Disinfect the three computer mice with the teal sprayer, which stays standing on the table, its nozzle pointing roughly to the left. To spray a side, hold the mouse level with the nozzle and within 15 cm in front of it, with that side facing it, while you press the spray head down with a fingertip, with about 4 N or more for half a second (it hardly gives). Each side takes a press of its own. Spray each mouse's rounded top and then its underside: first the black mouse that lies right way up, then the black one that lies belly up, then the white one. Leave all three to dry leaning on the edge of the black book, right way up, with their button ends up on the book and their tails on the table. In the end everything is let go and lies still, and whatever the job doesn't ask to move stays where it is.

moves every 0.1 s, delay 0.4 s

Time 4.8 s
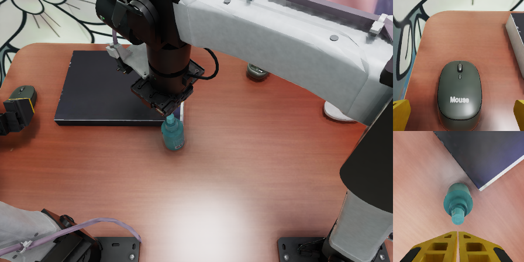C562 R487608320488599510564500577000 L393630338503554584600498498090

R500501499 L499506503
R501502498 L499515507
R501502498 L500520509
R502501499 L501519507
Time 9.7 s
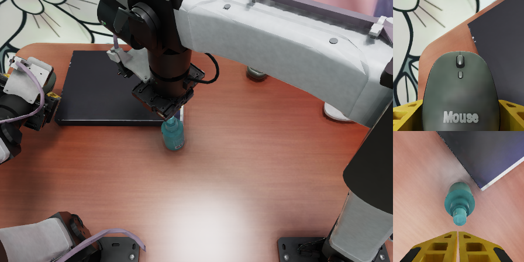C562 R487609319488599509563500577000 L418620339488552584578558476057

L522505477496503530500
L519505478496502530500
L517504478496502530500
L515504477496501530500
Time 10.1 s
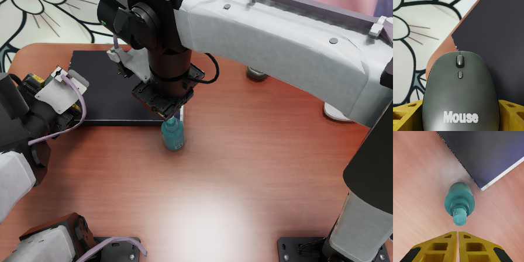C562 R487609319488599509563500577000 L430619335484549586556576467057

L513503477497501530500
R499503502 L511502478498501530500
R497506504 L509501478498501530500
R497510504 L508499478500500530500
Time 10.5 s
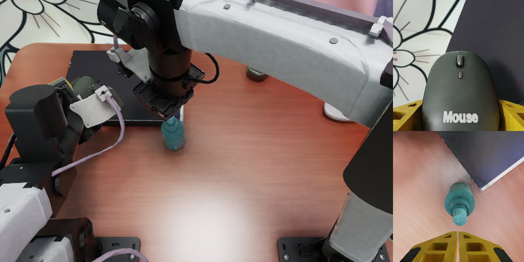C562 R487609319488599509563500577000 L442618331483546587533586461057

R497513503 L507497478502500530500
R500520501 L500498482502498525500
R502527498498500497500 L492500486502495520500
R507532494496500494500 L486502490502493514500
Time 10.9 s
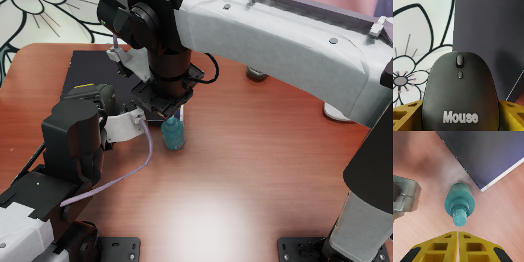C562 R487609320487599510563500577000 L453616326483542589503591458057

R510533491494500492500 L486504493501493510500
R510532491493500492500 L486506494500494507500
R510532491493500492500 L487507494500495506500
R510533491493500492500 L489507495500496505500
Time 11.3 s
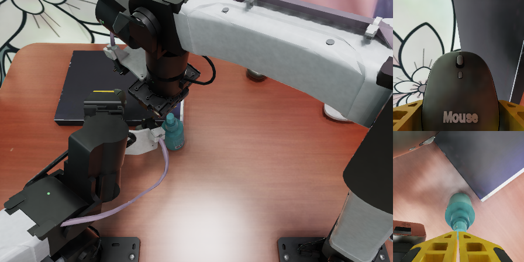C562 R485612321485598512563500577000 L457614323479535591485591461057

R510532492493500492500 L489508495499496505500
R508528493494500493500 L492506496499496504500
R507525494495500494500 L495503498500497502500
R507524494495500494500 L497501499
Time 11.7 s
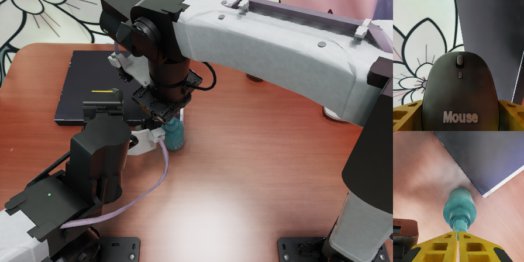C562 R487615320488599510563500577000 L456614322477534591483591461057

R507524494495500494500
R507524494495500494500
R507524494495500494500
R507524494495500494500
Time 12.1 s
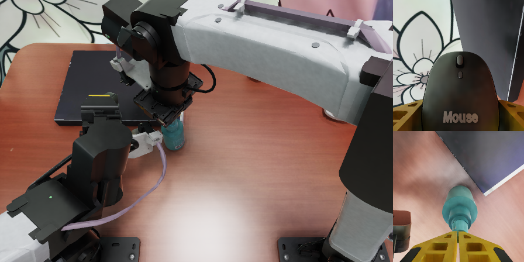C562 R487615319488599509563500577000 L454615321472534590481590460057

R507523494495500494500
R506521495496500494500
R505518496496500495500
R504515497497500496500
R504515497497500497500
R504515497497500496500
R504515497497500496500
R504515497497500496500
R504515497497500496500
R504515496497500496500
R504515496497500496500
R504515497497500496500
R504515497497500497500
R504515497497500496500
R504515496497500496500
R504515496497500496500
R504515497497500496500
R504515497497500496500
R502506499498500498500 L502500500499504497500
R499496501500500500500 L504500500499507495500
R499490500 L507501499497512491500
R499484500 L509504499496516491500
R497483502 L513504499495520489500
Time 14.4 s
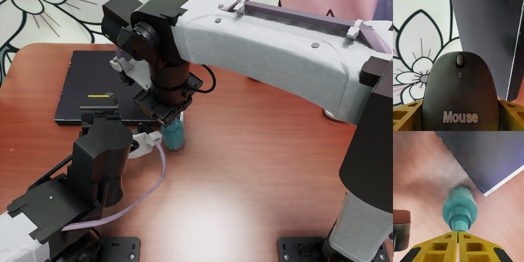C562 R487616320488599509563500577000 L454615321474534590482590460058

R495484505502500503500 L518505499495523489500
R495489504 L522506499494525489500
R497491503 L524504499495526488500
R496491503 L525503497495527487500
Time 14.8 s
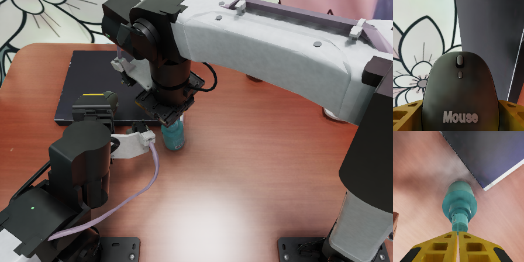C562 R488613319489599508563500577000 L453613321487537592492592462058

R496491503 L526500496496528486500
R496491503 L527498496498526488500
R497492503 L526496496498525489500
R497494502 L522494497495511477500
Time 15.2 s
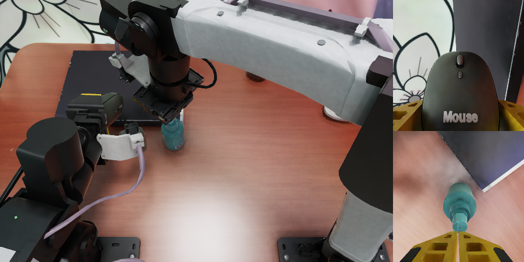C562 R487613319489599509563500577000 L455615321508542590498591458058

R499497501 L516492498491497463500
L512488500486484448500
L507489501480476439500
L504490501477471433500
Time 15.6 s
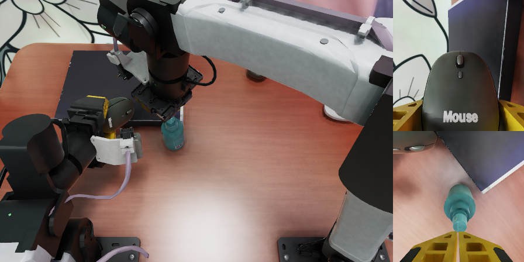C562 R487611320488599510563500577000 L459618320527545585508587452058

L503491502475469430500
L502491502474467429500
L502491502474467428500
L501490502474467428500
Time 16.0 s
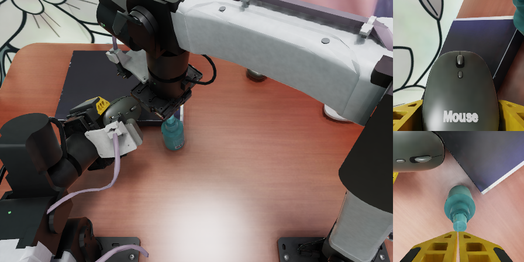C562 R487611320488599510563500577000 L461617320532544584555564446058

L501491502474467428500
L501491502473467428500
L502491502473467428500
L501491502473466428500
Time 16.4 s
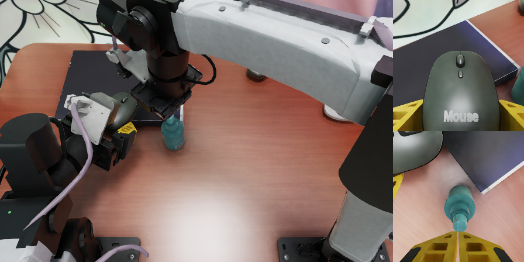C562 R487611320488599510563500577000 L461618320533544584594488469058

L501490502474466428500
R500503500 L501490503475468432500
R500506500 L501490502477470436500
R500512499 L501490502485480456500
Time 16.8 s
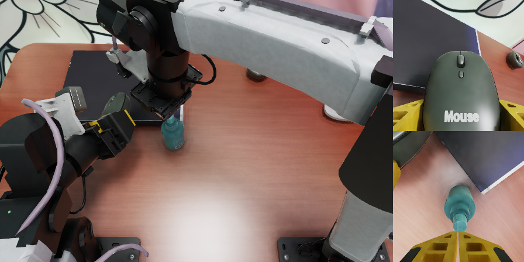C562 R487611320488599510563500577000 L461618320534543584572431506058

R501518499 L501491502492488474500
R506524495497500496500 L501491502497495487500
R509526493496500494500 L501491502500498494500
R509525492495500494500 L501491502
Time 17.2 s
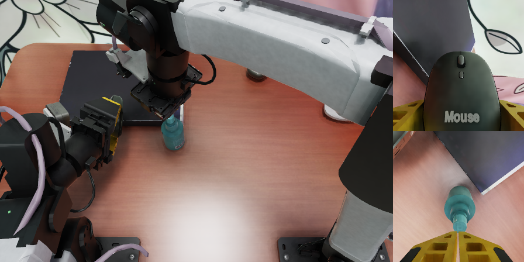C562 R485611321486598511563500577000 L461618319534543584510410542058

R509526492495500494500 L501491502
R509524493495500494500 L501491502
R509523493495500494500 L500491502
R509523493495500494500 L500492502
